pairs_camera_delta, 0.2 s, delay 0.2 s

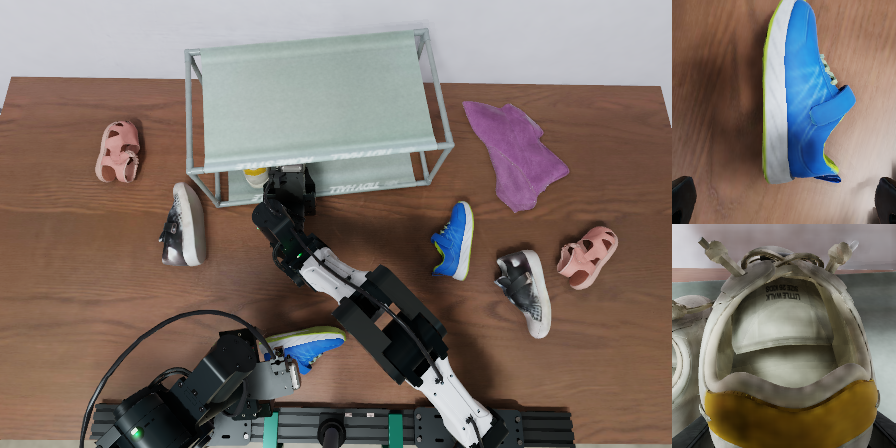R -95 -107 856, -3 -83 56, 100 -2 2, 57. L -118 230 673, 38 0 92, 21 97 -8, 89. Camera 848, 1 -28 -96

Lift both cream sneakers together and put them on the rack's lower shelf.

R: position x=+1 y=-11 z=+45 rotation rx=-5.8 ry=+1.7 rz=-0.3 grip=-7 | L: position x=+2 y=+6 z=+2 rotation rx=-1.5 ry=+0.3 rz=+1.3 grip=+1
